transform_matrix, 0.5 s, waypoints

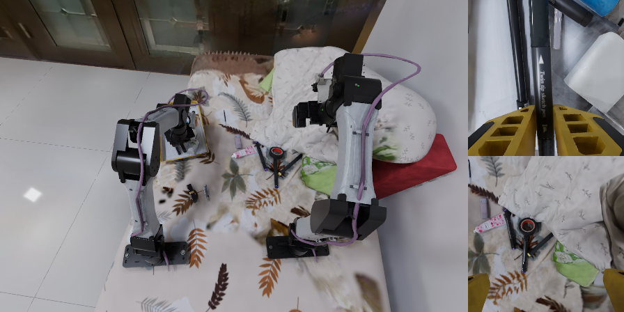R 283 -275 317, 48 0 -88, -1 -100 0, 94. L 429 173 42, 25 13 -96, 40 -91 -1, 14. Camera -179 -8 868, 54 -3 -84, -5 -100 0
right matrix: 0.880 -0.011 0.476 0.283 -0.010 -1.000 -0.005 -0.275 0.476 0.000 -0.880 0.317; gripper: 0.094
left matrix: 0.879 0.403 0.254 0.429 0.384 -0.915 0.125 0.173 0.283 -0.013 -0.959 0.042; gripper: 0.014

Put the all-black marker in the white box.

right matrix: 0.880 -0.011 0.475 0.283 -0.010 -1.000 -0.005 -0.275 0.475 0.000 -0.880 0.317
left matrix: 0.876 0.403 0.266 0.431 0.384 -0.915 0.122 0.175 0.292 -0.005 -0.956 0.042; gripper: 0.008
